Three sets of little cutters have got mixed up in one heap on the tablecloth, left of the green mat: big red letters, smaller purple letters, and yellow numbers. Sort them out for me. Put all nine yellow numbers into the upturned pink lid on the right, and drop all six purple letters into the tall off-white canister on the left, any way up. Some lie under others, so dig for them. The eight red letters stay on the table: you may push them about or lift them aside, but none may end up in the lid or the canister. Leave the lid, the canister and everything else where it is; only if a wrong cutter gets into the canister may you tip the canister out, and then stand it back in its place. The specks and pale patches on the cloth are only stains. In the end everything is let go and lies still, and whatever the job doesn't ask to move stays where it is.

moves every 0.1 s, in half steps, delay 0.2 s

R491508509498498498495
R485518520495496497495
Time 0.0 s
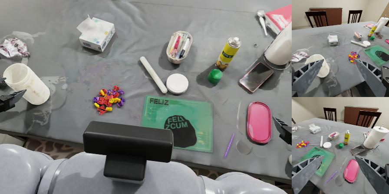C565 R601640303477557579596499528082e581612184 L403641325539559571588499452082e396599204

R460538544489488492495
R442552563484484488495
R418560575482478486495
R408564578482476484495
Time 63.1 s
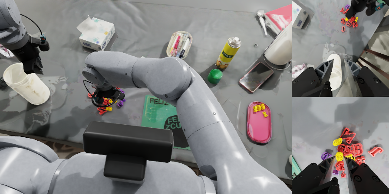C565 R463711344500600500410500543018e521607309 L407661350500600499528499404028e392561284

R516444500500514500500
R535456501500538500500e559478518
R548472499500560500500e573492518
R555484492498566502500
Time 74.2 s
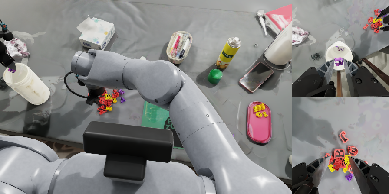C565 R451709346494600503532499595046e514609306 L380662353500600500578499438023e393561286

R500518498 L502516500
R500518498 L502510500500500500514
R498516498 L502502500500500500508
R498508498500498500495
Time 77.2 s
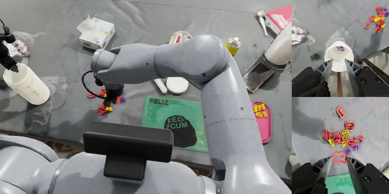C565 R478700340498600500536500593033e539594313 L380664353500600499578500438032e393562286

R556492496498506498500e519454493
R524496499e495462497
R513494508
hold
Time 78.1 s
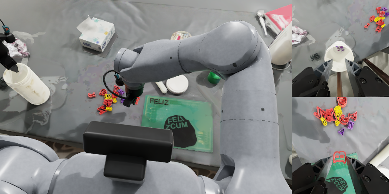C565 R491699339499600500540501592033e546586313 L380664353500600499578500438032e393562286

R502560498e460518504
R504552499 L514498500500500500506
R500538498 L529496502500498500506
R500528498 L563494503
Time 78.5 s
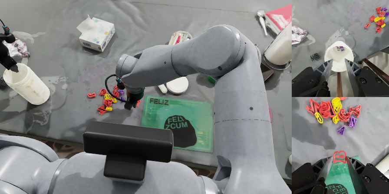C565 R491708339499600500540500592033e542589314 L381664352500600499579500438034e393562286

R500524498e480506499 L590492505
R500512498500500500514e480496499 L614498506500500500500
R500502502502498498508 L624506506
R498498502 L624530502500500498500e530494538
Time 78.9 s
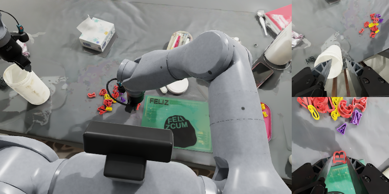C565 R491713338499600499540501592038e540592314 L398663354500600500580500441037e395560288

R500498502 L619548501e540498553
R500484502 L609562496
R500472500 L609570496496500501500
R515448504 L609574496
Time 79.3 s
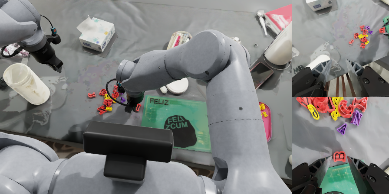C565 R491712338500600500539500592041e539589313 L422671355501600501581500442037e402561296

R531430508e521428489 L609574498498500502500e582516575
R569438514e542428486 L609572498e591520572
R602456520 L605570499498502502500
R624468516 L607572501
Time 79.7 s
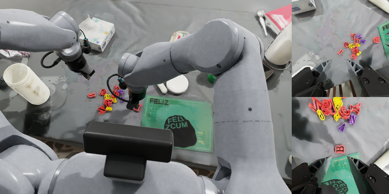C565 R497701338499600500538501593041e545580312 L445686355501600500583500444037e414566309

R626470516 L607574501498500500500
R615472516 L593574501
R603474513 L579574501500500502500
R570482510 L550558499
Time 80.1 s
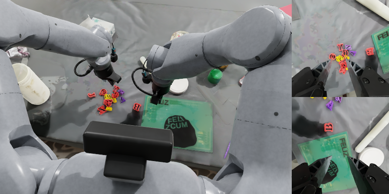C565 R521695341500600500538500592041e557572308 L466700356501600500583499445037e429575320

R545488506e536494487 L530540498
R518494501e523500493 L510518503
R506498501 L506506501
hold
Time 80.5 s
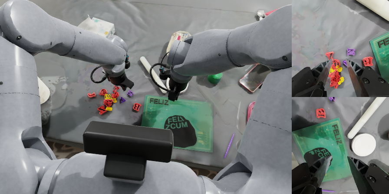C565 R532693342500600500539500592041e564569305 L473708356500600499584500445037e437582323

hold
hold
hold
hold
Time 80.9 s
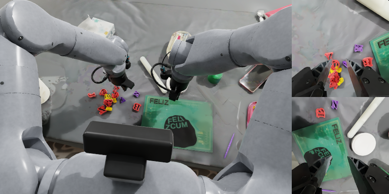C565 R532693343500600500539500592041e566568304 L473708356500600500584500445037e438582323

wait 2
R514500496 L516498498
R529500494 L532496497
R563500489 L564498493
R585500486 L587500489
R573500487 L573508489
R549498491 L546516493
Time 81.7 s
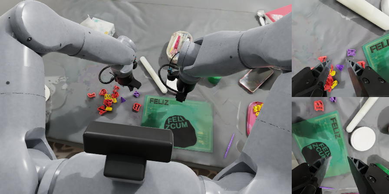C565 R543693341500600500538500592041e570568302 L485708355500600500584500446037e443584324

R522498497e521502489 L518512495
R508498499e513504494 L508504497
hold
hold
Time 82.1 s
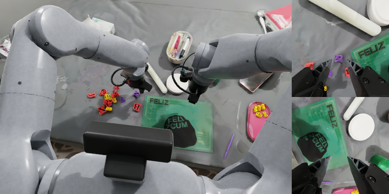C565 R549693340500600500539500592041e575567299 L491710354500600500584500445037e449586325

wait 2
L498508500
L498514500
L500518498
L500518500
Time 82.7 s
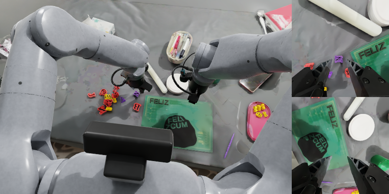C565 R549693340500600500539500592041e576567299 L491711354500600500584500445037e449587325

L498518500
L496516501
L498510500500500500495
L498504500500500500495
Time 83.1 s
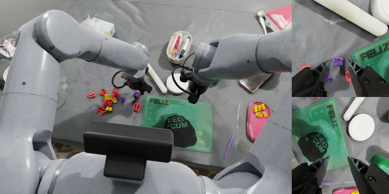C565 R549693340500600500539500592041e576567299 L491714354500600500584500445037e450590325

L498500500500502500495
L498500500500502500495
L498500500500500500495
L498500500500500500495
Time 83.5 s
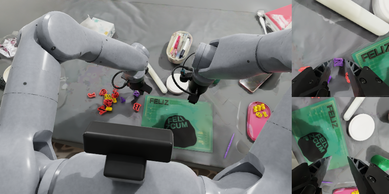C565 R549693340500600500539500592041e576567299 L491715354500600500583500445030e450590325

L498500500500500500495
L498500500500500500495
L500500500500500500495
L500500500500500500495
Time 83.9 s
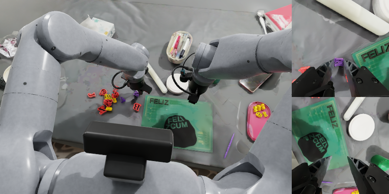C565 R549693340500600500539500592041e576567299 L491715354500600500583500445024e450590325

L498486500500500500495
L500472500500500500508
L490450501500504500500
L480436501500510500500
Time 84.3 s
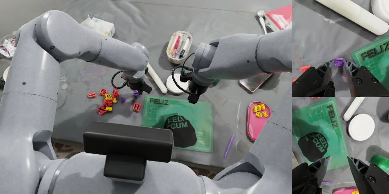C565 R549693340500600500539500592041e576567299 L490712354500600500583500445024e448587325

L444436504500530500500
L413444500500546500500
L389446500500550500500
L387442498500554498500
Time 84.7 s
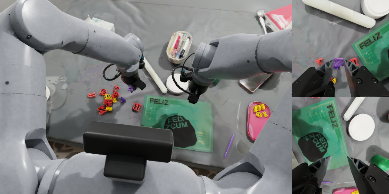C565 R549693340500600500539500592041e576567299 L480701354500600500569500427024e440577322

L395444499500548500500
L407450501500542500500
L437466501500530500500
L460478502502516500500e471484480
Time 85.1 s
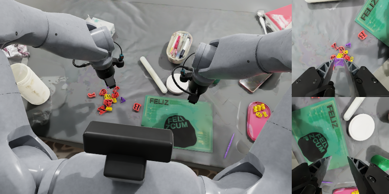C565 R549693340500600500539500592041e576567299 L458690353500600499535499406024e426568316

L484490500500508500500e480496491
L498496500
hold
hold
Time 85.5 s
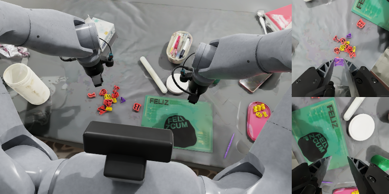C565 R549693340500600500539500592041e576567299 L453687353500600499528499404024e422564313

hold
R484502502500494500500 L488494502502496500500
R470504504500488500500 L476488499500494500500
R433510510500476500500 L447470498500486500500
R403514516500464500500 L423456499500480500500
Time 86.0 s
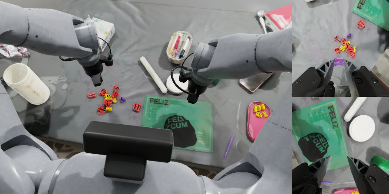C565 R546693340500600500536500593041e572568301 L451686353500600499530499405024e419563311

R377516518500454500500 L403444502502476500500
R367520517500452500500 L393440501502474500500
R361520518500450500500e410542535 L391436502502472498500e434482433
R363520518500450498500e409548529 L389436504502470500500e440488434
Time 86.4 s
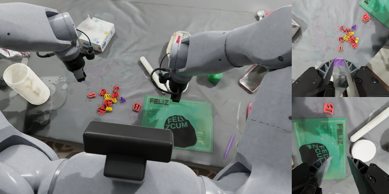C565 R524696344499600500507500600041e559572307 L433676353500600499545499411024e410559302

R361522516500452500500 L387442504502470500500
R359522514500452502500 L385446504502472500500
R361522514500450500500 L379464503502472500500
R359522516500450500500 L375478504504472499500
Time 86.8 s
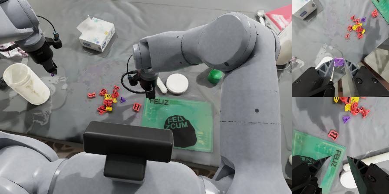C565 R497699348500600500472500596041e540581311 L409664352500600498562498422024e400557291

R370532513500460500500e410588491 L383494501502474500500
R386540510500470500500e423602483 L395502501502476500500
R419542498498486502500 L427506500500484502500
R449536495 L455506498500490502500
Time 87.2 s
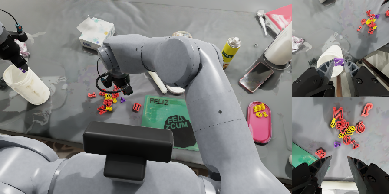C565 R473704352501600500445501583041e522594310 L386662353501600500575499434024e396558287

R479520495 L482502501e489512495
R490508497 L492502499e491510495
R496502499e504508501
Re506506501
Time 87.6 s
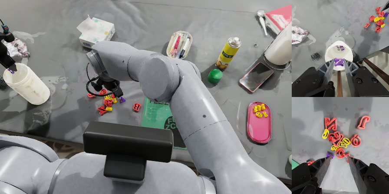C565 R467709352500600500444500583041e516603308 L380663352500600500578500438024e394560286

R497500496
hold
hold
hold
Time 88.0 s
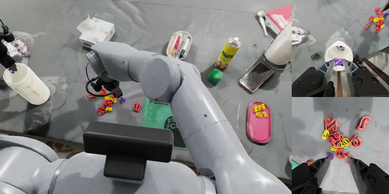C565 R467709352500600500444501583041e516604308 L380663353500600500578500438024e394561286

hold
hold
hold
R500508500 L502506500
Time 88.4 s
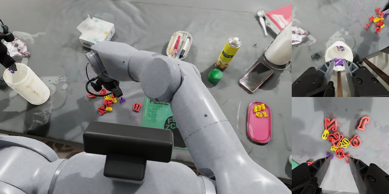C565 R467708352500600500443500582041e516604308 L380663353500600500578500438024e394561286

R500514500 L502512500
R500518498 L502518498
R497518496 L501518496
R496518499e506528497 L502512498498500498514
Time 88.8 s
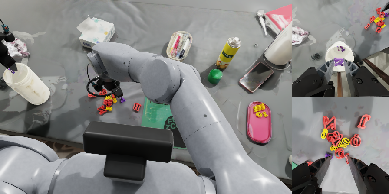C565 R467711352500600500444500583041e516606308 L380664353500600500578501438024e393561287

R496516499e506530497 L504506497498500498508
R495512493497502505495 L502500500
R500504498498502502495
R500500500500500500495
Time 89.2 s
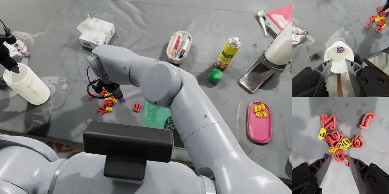C565 R466714352500600500443500582039e516610307 L380665353500600499578499438033e393562287

R500500498500500500495
R500500500500500500495
R500500500500500500495
R500500502500500500495
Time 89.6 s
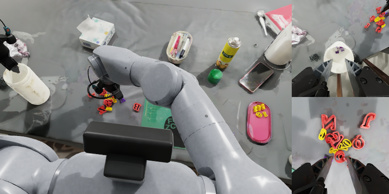C565 R467714352500600500443500582032e517610307 L380665353501600499578499438033e393562287

R500500500500500500495
R500500498500500500495
R500500498500500500495
R500500500500500500495
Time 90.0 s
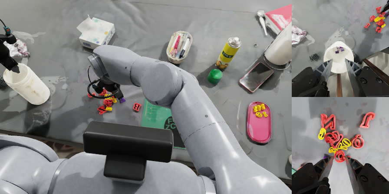C565 R467714352500600500443500582028e517610307 L380665353500600499578499438033e393562287

R500500500500500500508
hold
R500486500
R500472500
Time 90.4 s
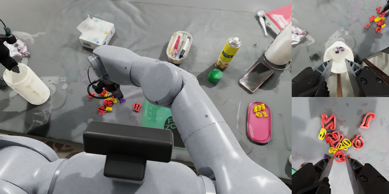C565 R467714352500600500443500582028e517609308 L380665353500600499578499438033e393562287

R509452505500508500500
R519438507500514500500
R547448517502538500500
R570466522502562500500e586482524
